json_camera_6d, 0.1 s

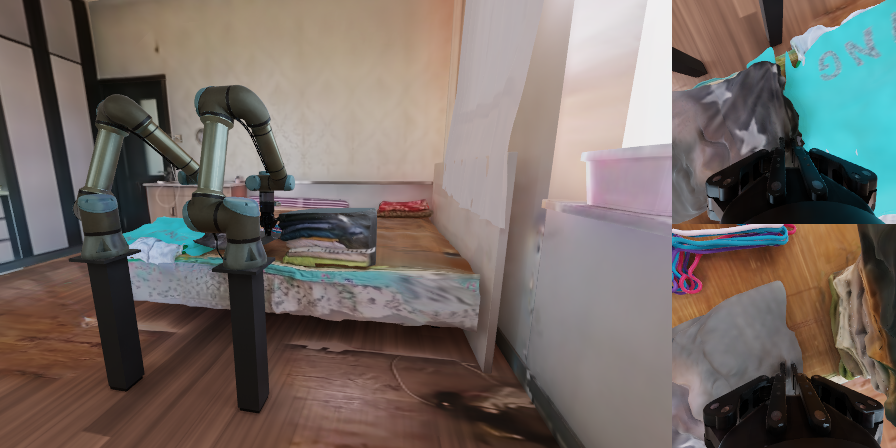R -360 49 1483, 0 98 17, 85 10 -52, 11. L -679 3 1580, 2 98 21, -85 -10 52, 11. Camera 438, 0 -98 -18
{"right": {"position": [-0.360, 0.049, 1.483], "rotation": [0.528, -0.145, 0.836, 0.849, 0.096, -0.520], "gripper": 0.011}, "left": {"position": [-0.679, 0.003, 1.580], "rotation": [-0.533, 0.186, -0.825, -0.846, -0.096, 0.525], "gripper": 0.011}}

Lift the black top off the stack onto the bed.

{"right": {"position": [-0.359, 0.061, 1.484], "rotation": [0.528, -0.141, 0.838, 0.849, 0.094, -0.519], "gripper": 0.000}, "left": {"position": [-0.680, 0.013, 1.582], "rotation": [-0.531, 0.186, -0.826, -0.847, -0.096, 0.523], "gripper": 0.000}}
